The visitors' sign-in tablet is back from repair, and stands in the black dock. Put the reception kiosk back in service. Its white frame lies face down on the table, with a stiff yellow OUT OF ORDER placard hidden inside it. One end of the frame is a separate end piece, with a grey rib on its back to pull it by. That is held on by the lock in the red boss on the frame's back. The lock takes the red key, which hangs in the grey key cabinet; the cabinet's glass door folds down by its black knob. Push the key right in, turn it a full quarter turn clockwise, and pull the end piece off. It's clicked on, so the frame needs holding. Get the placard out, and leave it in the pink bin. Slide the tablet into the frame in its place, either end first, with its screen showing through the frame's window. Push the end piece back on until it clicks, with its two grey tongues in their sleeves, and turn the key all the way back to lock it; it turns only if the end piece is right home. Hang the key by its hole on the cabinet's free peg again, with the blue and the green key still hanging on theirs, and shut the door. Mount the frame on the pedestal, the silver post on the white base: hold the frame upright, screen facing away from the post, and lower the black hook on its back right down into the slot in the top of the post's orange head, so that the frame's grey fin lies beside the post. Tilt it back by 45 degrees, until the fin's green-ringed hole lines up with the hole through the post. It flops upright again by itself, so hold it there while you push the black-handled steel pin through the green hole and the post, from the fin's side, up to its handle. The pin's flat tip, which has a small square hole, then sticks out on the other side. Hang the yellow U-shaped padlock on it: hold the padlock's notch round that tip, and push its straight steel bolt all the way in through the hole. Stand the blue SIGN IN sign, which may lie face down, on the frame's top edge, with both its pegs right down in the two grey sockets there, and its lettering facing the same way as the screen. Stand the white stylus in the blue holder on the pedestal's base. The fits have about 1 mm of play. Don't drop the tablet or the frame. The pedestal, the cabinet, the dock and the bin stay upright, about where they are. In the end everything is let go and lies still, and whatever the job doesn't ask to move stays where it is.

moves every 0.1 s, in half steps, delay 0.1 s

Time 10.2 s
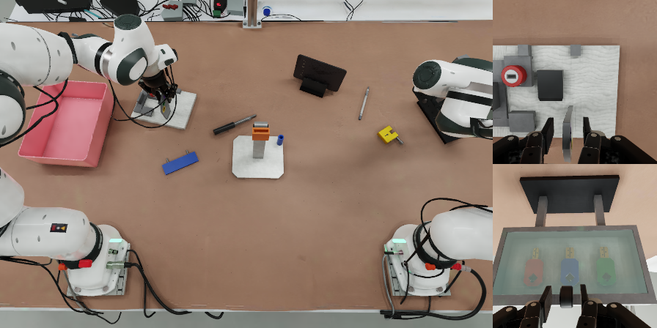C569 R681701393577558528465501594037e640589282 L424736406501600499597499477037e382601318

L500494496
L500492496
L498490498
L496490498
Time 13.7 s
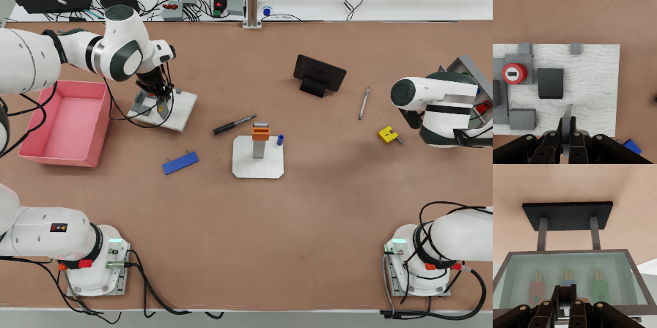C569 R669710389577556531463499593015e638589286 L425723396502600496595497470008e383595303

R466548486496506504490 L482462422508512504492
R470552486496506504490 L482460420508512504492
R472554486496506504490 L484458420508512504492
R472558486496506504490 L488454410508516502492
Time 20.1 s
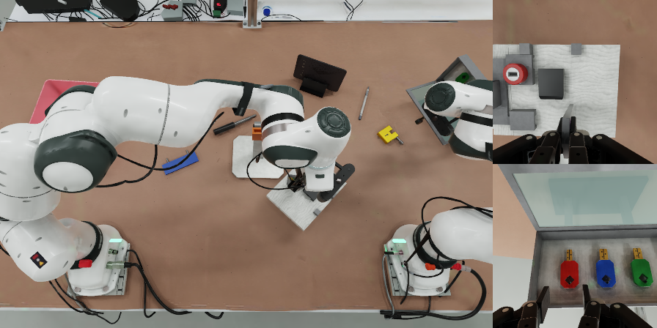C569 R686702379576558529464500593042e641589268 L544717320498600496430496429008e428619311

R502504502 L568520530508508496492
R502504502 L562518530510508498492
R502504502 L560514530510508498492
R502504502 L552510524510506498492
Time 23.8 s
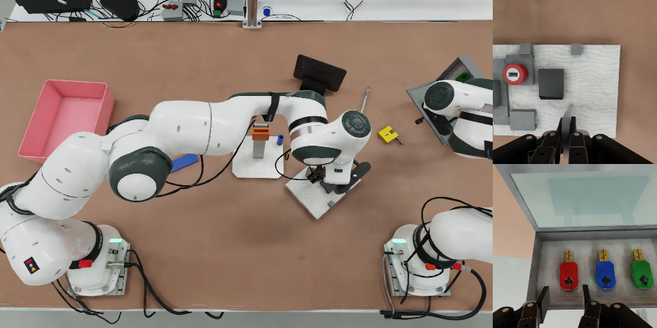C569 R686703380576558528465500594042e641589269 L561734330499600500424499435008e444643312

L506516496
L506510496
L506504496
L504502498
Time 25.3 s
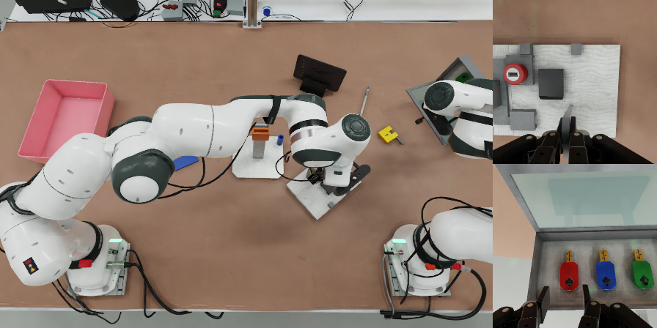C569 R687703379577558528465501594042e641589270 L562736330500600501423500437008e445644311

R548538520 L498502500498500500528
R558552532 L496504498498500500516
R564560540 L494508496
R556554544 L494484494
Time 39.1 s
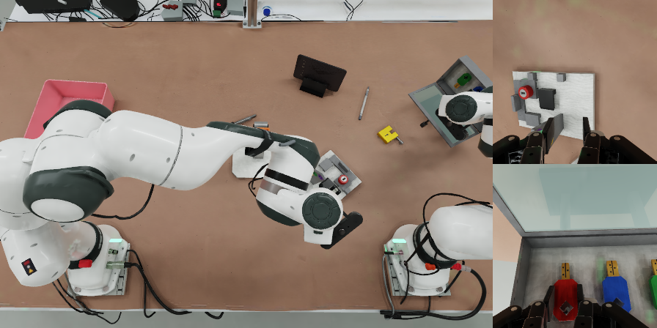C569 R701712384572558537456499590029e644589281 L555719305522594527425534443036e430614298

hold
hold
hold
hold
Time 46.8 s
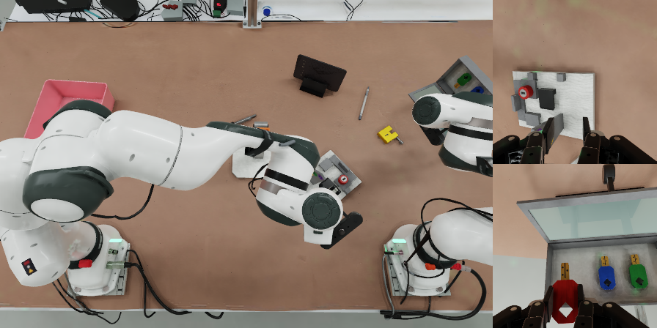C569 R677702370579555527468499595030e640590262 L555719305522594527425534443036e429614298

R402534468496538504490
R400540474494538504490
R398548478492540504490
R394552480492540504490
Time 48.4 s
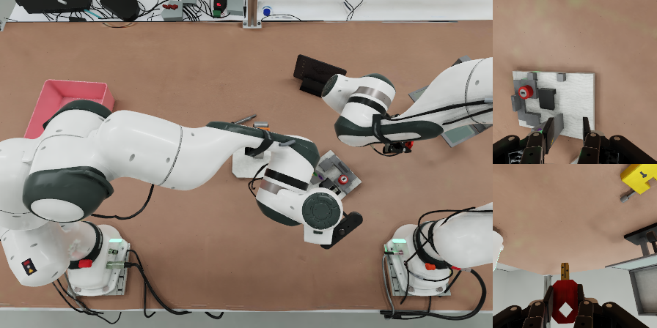C569 R626713346580552469538496592030e624594300 L555719305522594527425534443036e429614298

R380552462490544504490
R380550462490544504490
R378550462490544504490
R394544468490538506490
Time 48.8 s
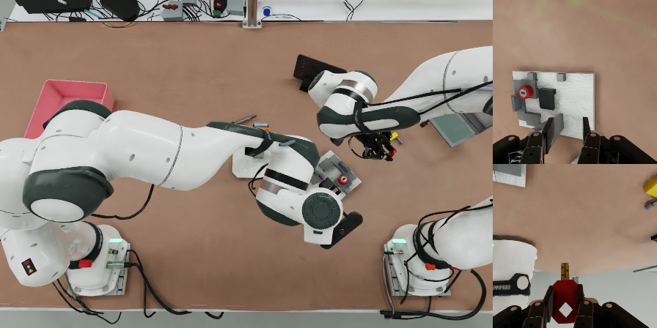C569 R613717340573552456554496584030e620598308 L555719305522594527425534443036e429614298

R398544470490536504490
R398542468490536504490
R398542468490536504490
R400540470490534504490
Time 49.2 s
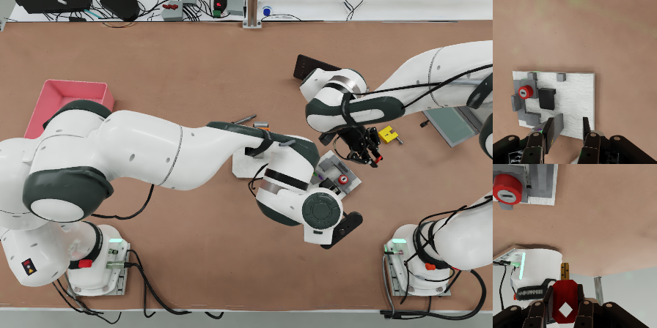C569 R604719336567552447564496577030e617601313 L555719305522594527425534443036e429614298

R404540474490534504490
R408542474490532506490
R426536482490526506490
R438546488490520506490
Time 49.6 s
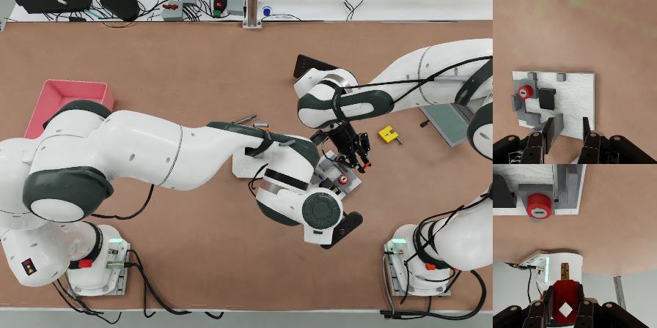C569 R594722332560551439573496568030e615604317 L555719305522594527425534443036e429614298

R446552492490516506490
R450556494492516506490
R452558496492514506490
R454558496492514508490
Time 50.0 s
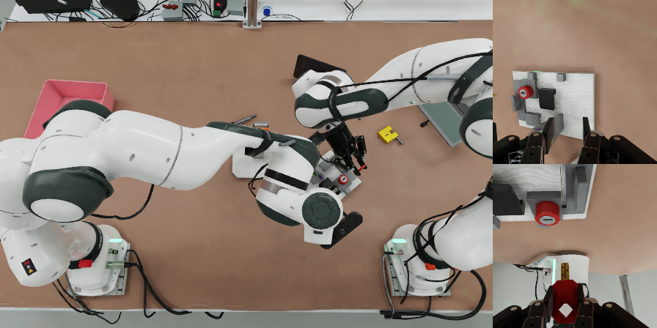C569 R593725331559550437575496566030e614606319 L555719305522594527425534443036e429614298

R456556498494512508490
R458554498494512508490
R458552500494512508490
R460552500494512508490
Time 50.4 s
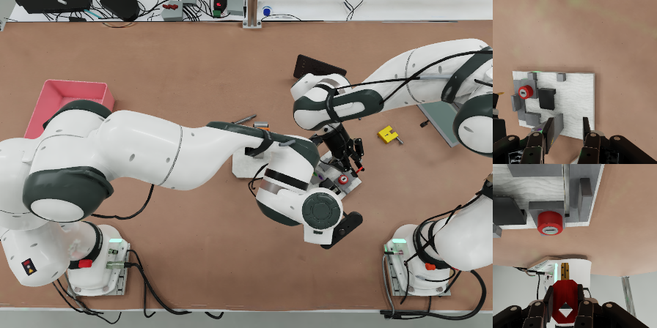C569 R592728331558550436575497566030e613608321 L555719305522594527425534443036e429614298

R462548500494512508490
R462542500496512506490
R464538502496510506490
R464536502496510508490
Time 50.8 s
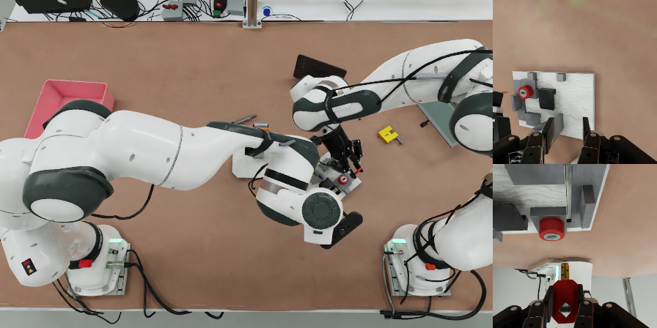C569 R592730331558550436575497566030e612609322 L555719305522594527425534443036e429614298

R464534502496510508490
R464534502496510508490
R470530500494510506490
R480524500494508504490
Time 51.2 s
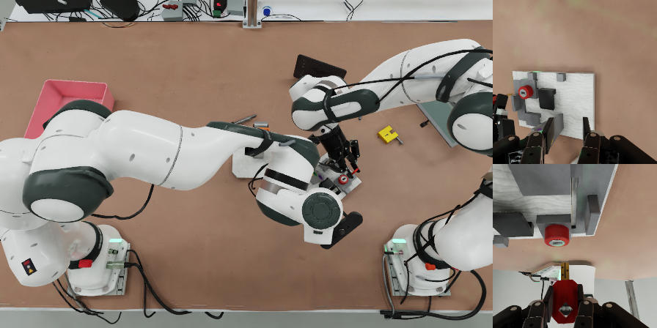C569 R589732331555551434577499564030e612610324 L555719305522594527425534443036e429614298

R490516498496504502490
R496506498
hold
R500492498
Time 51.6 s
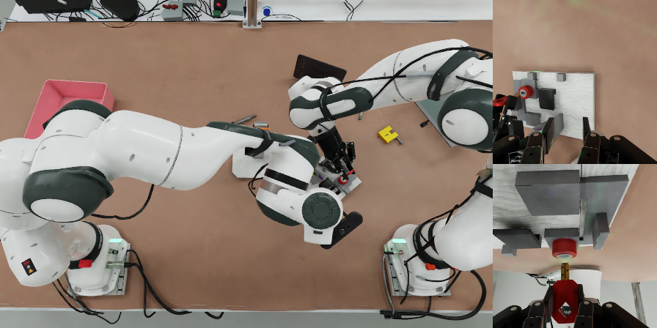C569 R587736331553550432579501562030e610613326 L555719305522594527425534443036e429614298

R502490500
R504490500
R506490498
R506490498
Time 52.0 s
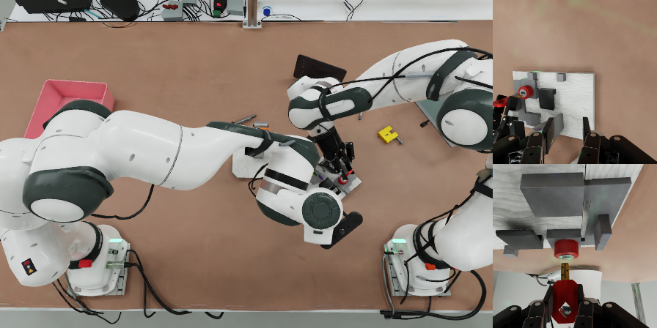C569 R587735331553550432578501562030e610613326 L555719305522594527425534443036e429614298

R506490498
R506492498
R506494496
R508496496
R506498494
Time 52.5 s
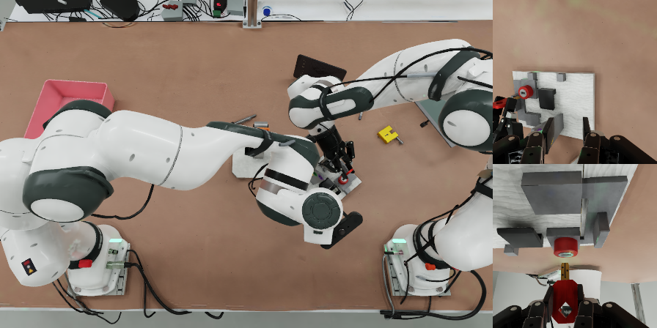C569 R587734331553551433578500562030e611612325 L555719305522594527425534443036e429614298

R504500496
hold
hold
hold
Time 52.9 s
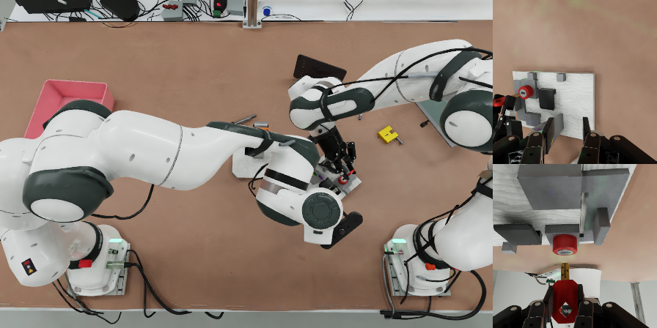C569 R588734331554550432578500562030e611612325 L555719305522594527425534443036e429614298

hold
R498508502500500498490
R498514502500500496490
R496520502500498494490
R496520502500498494490
R496524502500498494490
R496528502500500494490
R496532504500500494490
R496536504
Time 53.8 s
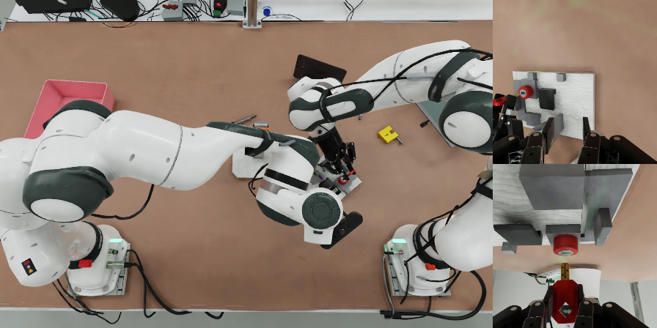C569 R588735330554550433578500563030e610612325 L555719305522594527425534443036e429614298

R496534506
R494532508
R494528508
R492526510
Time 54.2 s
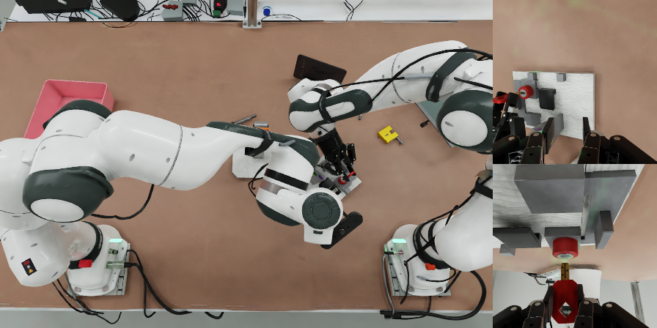C569 R588736330554549432578500563030e610613326 L555719305522594527425534443036e429614298

R492524510
R492524510
R492522510
R496518510
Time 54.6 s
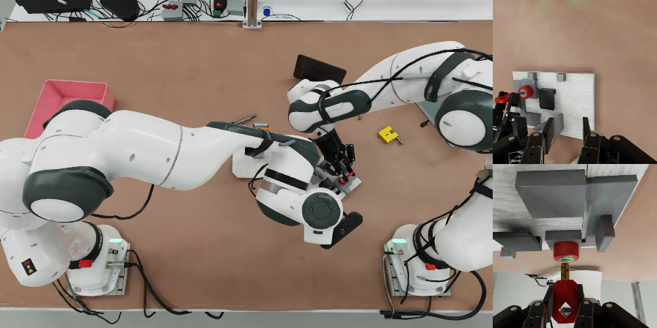C569 R587737330554549432578500562030e609613326 L555719305522594527425534443036e429614298

R498512510
R500512510
R500512508
R500512508
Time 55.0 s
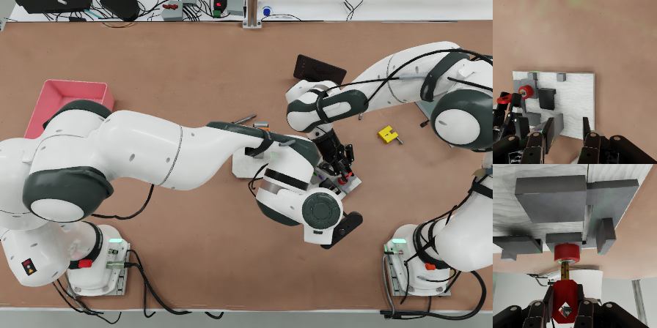C569 R587737330555548432579498562030e609615327 L555719305522594527425534443036e429614298

R500512508
R500506506
R500500504502498500490
R500494502
R500488500500500500490
R500490504
R502492508502498500490
R502496508
R504500506
R504504504
R506506504
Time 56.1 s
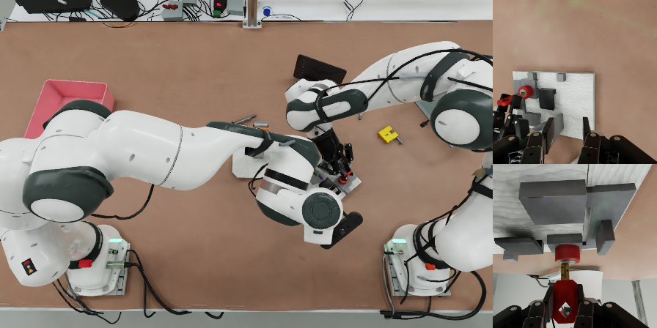C569 R586737330555549432578498562030e609615327 L555719305522594527425534443036e429614298

R506508504
R506512504
R506512504
R506512504
R506512504
R506512504
R506512504
R506512504
R506512504
R506512504
R504506502
R502500502
R500494502
R500488500500500500490
R502490502502498500490
R506492504502494500490
R506496504502494500490
R508500504502494500490
R508502504
R508506504
R508510504
R508512504
R508512504
R508512504
R508512504
R508512504
R508512504
R508512504
R508512504
R508512504
R506506502
R504500502500498500490
R502494502
R500488500500500500490
R502490502500498500490
R504490502500496500490
R506492502502494500490
R510492502502492500490
R510496504502492500490
R510500504502492500490
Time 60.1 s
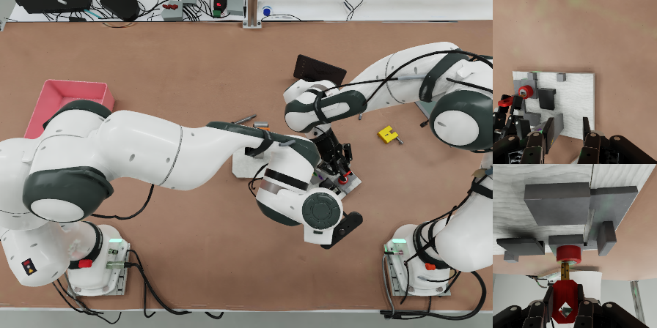C569 R586738331556549433577498563030e608615327 L555719305522594527425534443036e429614298

R510502504502494500490
R510506504
R510508504
R510512504
R510512504
R510512504
R510512504
R510512504
R510512504
R510512504
R510512504
R510512504
R510506504500494500490
R510498504500492502490
R510492504500492502490
R510484504500490502490
R510484504500492502490
R510484504500492502490
R510484504500492502490
R510484504500492502490
R510488504500492502490
R510490504500494502490
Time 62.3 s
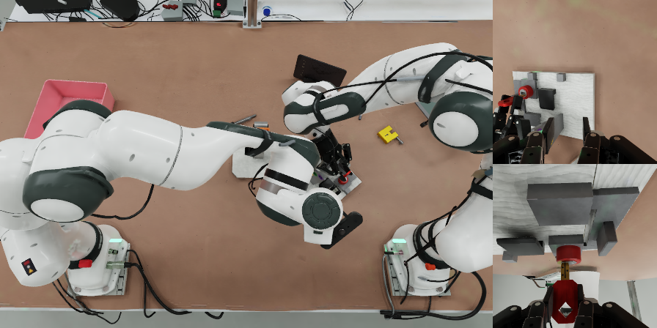C569 R586737331558549435576497565030e608615327 L555719305522594527425534443036e429614298

R510492502500494502490
R510496502
R510496502
R510496502
R510496502
R510496502
R510496502
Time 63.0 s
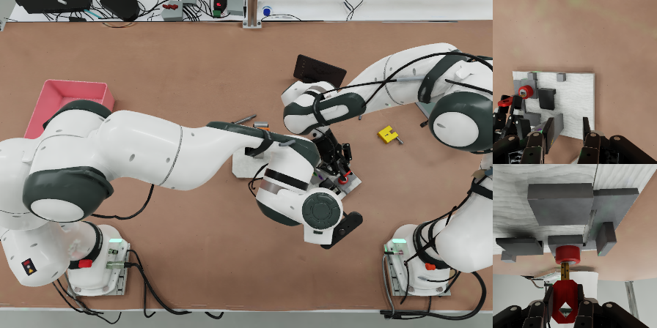C569 R586738331558549435575498566030e607615327 L555719305522594527425534443036e429614298

R508496500
R506496498
R506496498
R506496498
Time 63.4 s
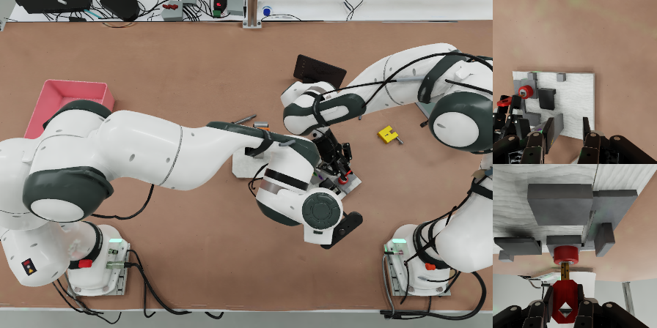C569 R587738331559549436574498567030e608615327 L555719305522594527425534443036e429614298

R504496498
R500496496
R498496498
R496496498
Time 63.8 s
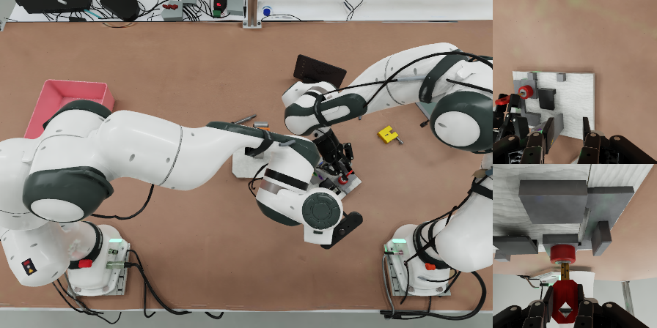C569 R588737331559549436574498567030e608614327 L555719305522594527425534443036e429614298

R496496498
R496498498
R496500498
R498502498
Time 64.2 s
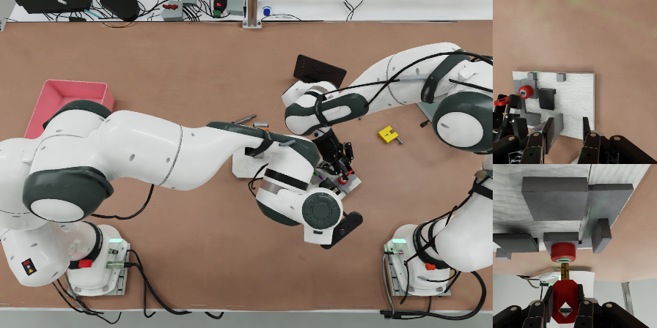C569 R587737331559550437574498567030e608614326 L555719305522594527425534443036e429614298

R498502498
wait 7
R498504498
R498506498
R498508498
R498510498
R498512498
R498514498
R498514498
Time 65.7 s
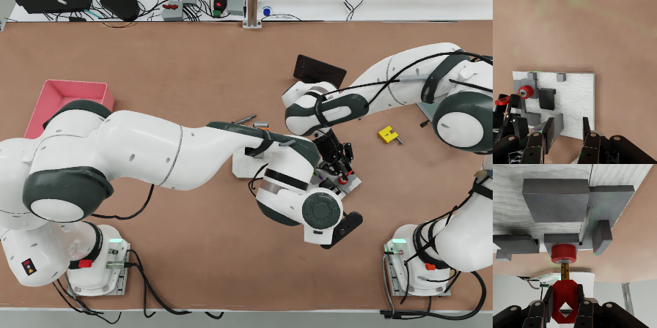C569 R587737331559550437574498567030e608614326 L555719305522594527425534443036e429614298

R498516498
R498514498
R498514498
R498512498
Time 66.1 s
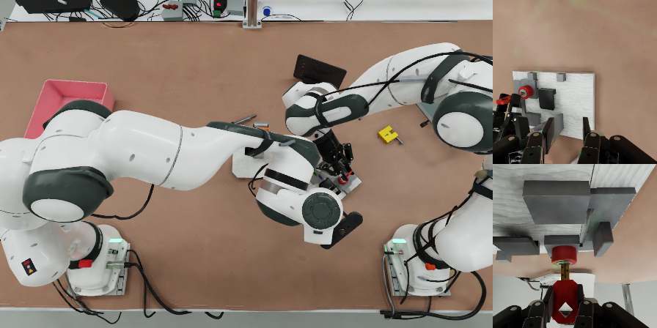C569 R587738331559550437574498567030e608614326 L555719305522594527425534443036e429614298

R498512500
R498512500
R498510500
R498510500
R496508500
R496504502
R496502502
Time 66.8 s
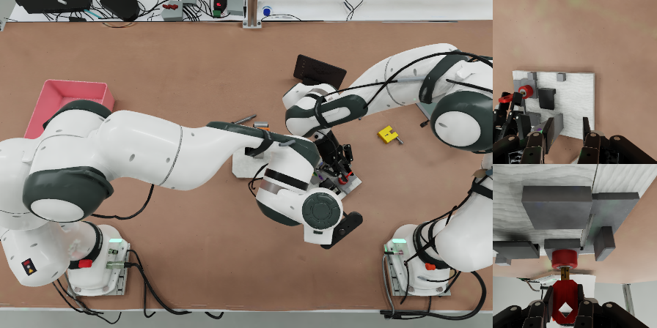C569 R588739331559550436574498567030e608615327 L555719305522594527425534443036e429614298

R496498502
R496496502
R496494502
R498494500
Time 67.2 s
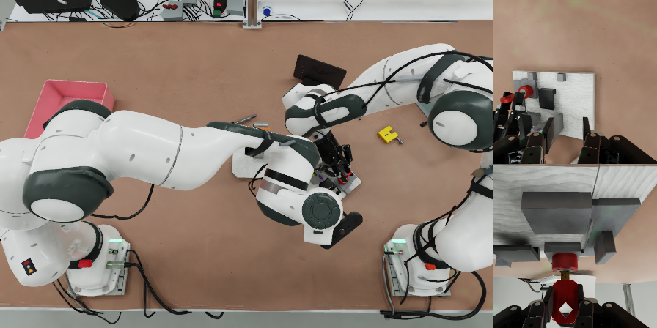C569 R587740331559550436574498567030e607616328 L555719305522594527425534443036e429614298

R498494500
R498500500
R498508500
R498514500
R498522502
R498526502
R498530502
R498528502
R498522502
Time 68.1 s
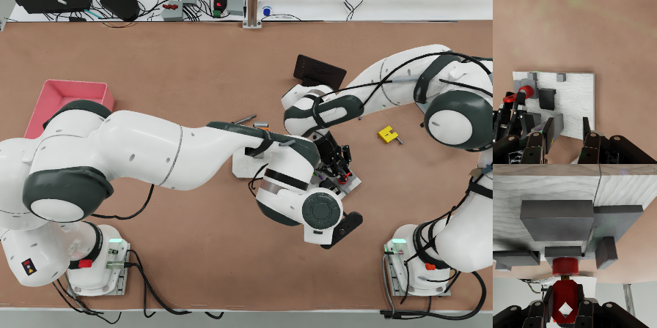C569 R587742331559549435575499567030e607617329 L555719305522594527425534443036e429614298

R498518502
R498514502504508500490
R498514500504516500490
R498514500504526500490
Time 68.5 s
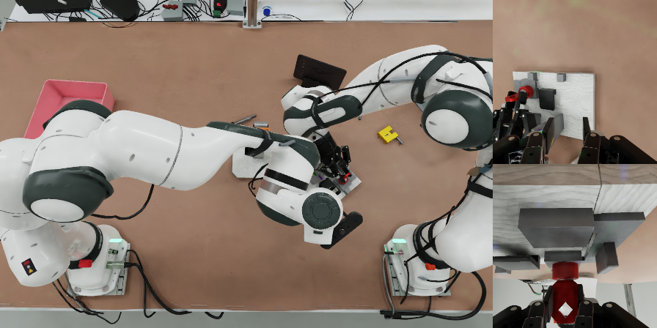C569 R587743331558548435575499566030e607618329 L555719305522594527425534443036e429614298

R498514500504534502490
R498514500504538502490
R498514500504540502490
R500514500504540502490
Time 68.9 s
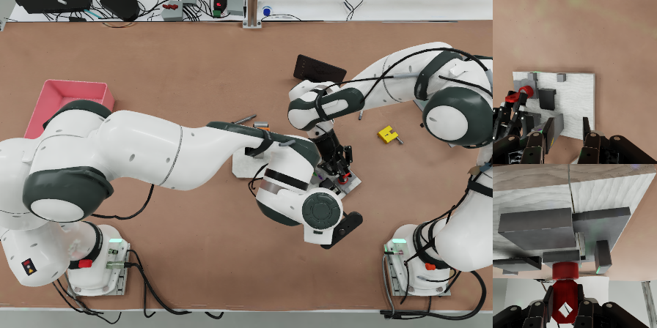C569 R587743331548547426584498554030e609618331 L555719305522594527425534443036e429614298

R500514498506540502490
R500514498506540502490
R500514498508540502490
R502514498508540502490
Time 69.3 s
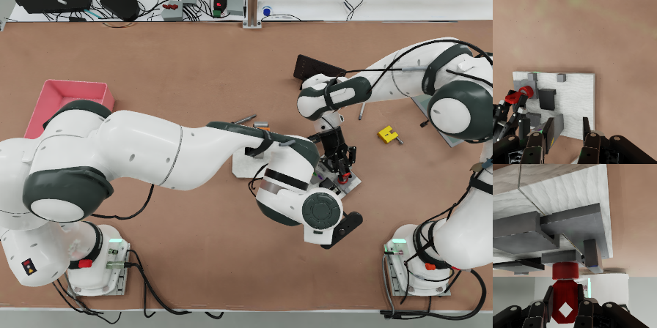C569 R586743331532545417594499535030e613618333 L555719305522594527425534443036e429614298

R502514498510540502490
R502514498512540502490
R502516498512540500490
R502516498512540500490
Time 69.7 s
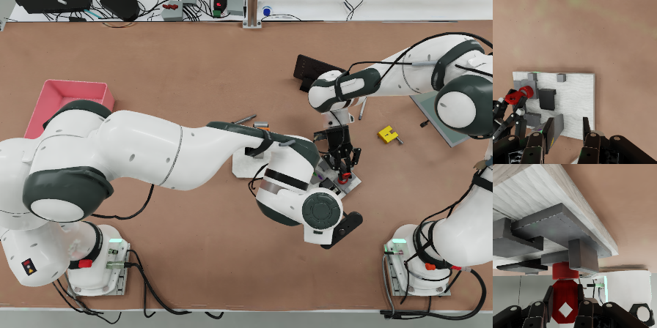C569 R586743331516545412599499517030e617617334 L555719305522594527425534443036e429614298

R502516498512542500490
R502514498512542500490
R502514498512542498490
R502514498512542498490
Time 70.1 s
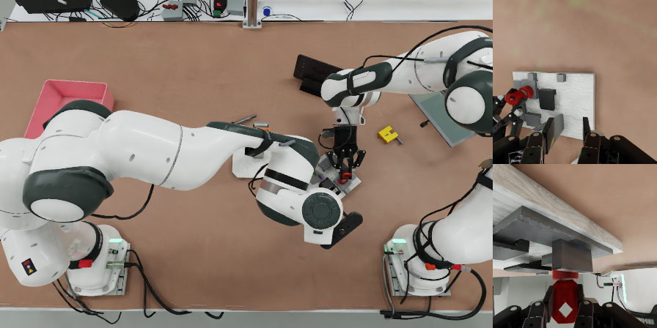C569 R585743331498544410600499498030e622615333 L555719305522594527425534443036e429614298

R502514498512540498490
R502514498512540496490
R504514498512542496490
R504514498510542496490
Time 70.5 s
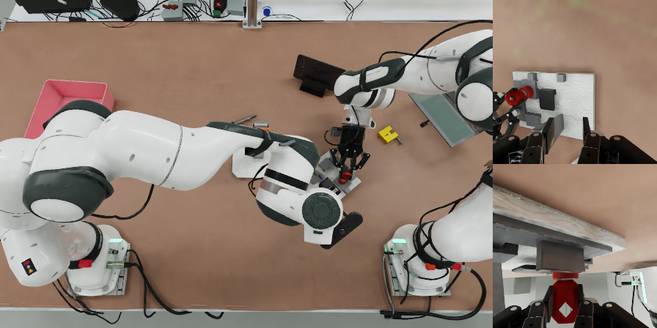C569 R585743331484544412598499481030e625612332 L555719305522594527425534443036e429614298

R504514498510542494490
R504514498510542494490
R504514498510542494490
R504514498510542492490
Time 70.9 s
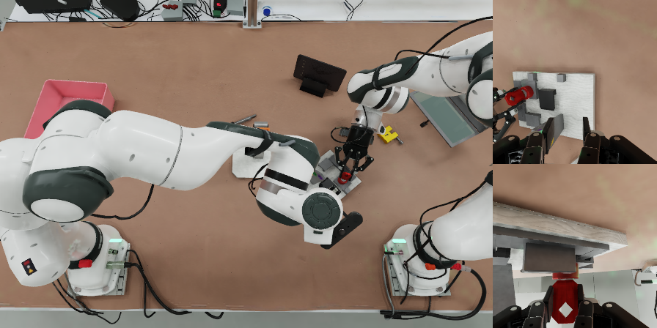C569 R585743331465544417592498461030e629610330 L555719305522594527425534443036e429614298

R504514498510542492490
R504514498510542492490
R504514498510542492490
R504514498510542492490
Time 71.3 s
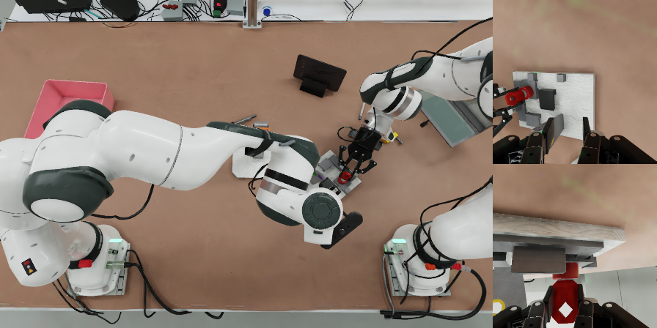C569 R584743332450543425583498444030e633607327 L555719305522594527425534443036e429614298

R506516496510542492490
R506516496510540492490
R508514494510540492490
R508516494510538492490
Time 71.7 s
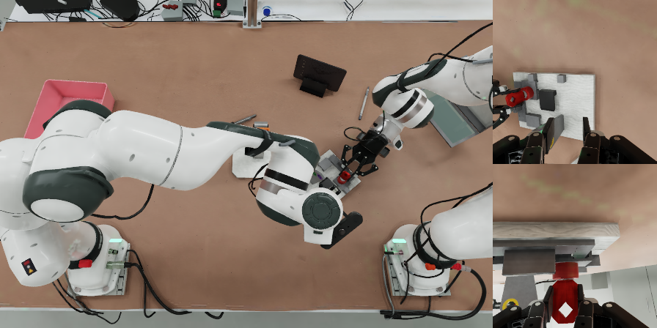C569 R584743332437543436570496429030e635605324 L555719305522594527425534443036e429614298

R510516494510536492490
R510516492510530492490
R512516492510526492490
R512516492510516492490
